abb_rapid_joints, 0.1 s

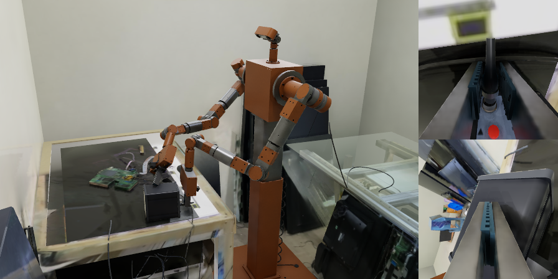R joints 148 -114 -96 -32 28 49 5, 646 183 148, 45 68 -57, 28 -72 -63, 0. L joints -121 -89 138 -86 -20 103 136, 511 192 27, 7 0 -100, 11 99 1, 16. Camera 945 1677 896, -32 -88 -34, -94 34 0
T_ROB_R: MoveAbsJ [147.7,-114.4,-96.3,-32.4,28.4,48.7,4.9], vmax, fine, tool0;
T_ROB_R: g_MoveTo 0.0;
T_ROB_L: MoveAbsJ [-120.7,-89.2,138.5,-86.5,-20.3,103.4,136.1], vmax, fine, tool0;
T_ROB_L: g_MoveTo 16.0;

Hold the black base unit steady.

T_ROB_R: MoveAbsJ [147.9,-114.3,-96.4,-32.0,28.2,49.1,5.2], vmax, fine, tool0;
T_ROB_L: MoveAbsJ [-120.7,-89.2,138.5,-86.6,-20.0,103.1,135.9], vmax, fine, tool0;
T_ROB_L: g_MoveTo 0.0;
